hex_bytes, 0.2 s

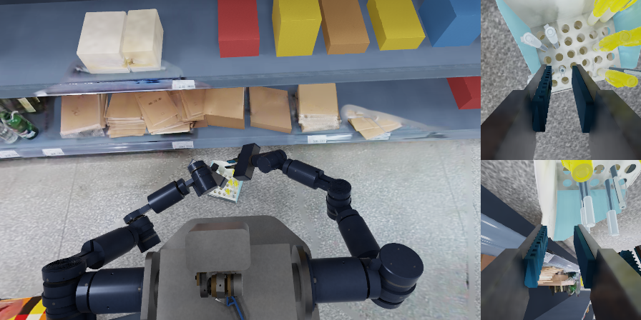R -79 1264 517, -69 70 19, -29 -2 -96, 22. L -142 1255 450, 10 97 22, 86 3 -51, 17. Camera 1445, -2 92 39, 100 2 0

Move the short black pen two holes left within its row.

7967E76F4800800800C458197F8747800800800D67
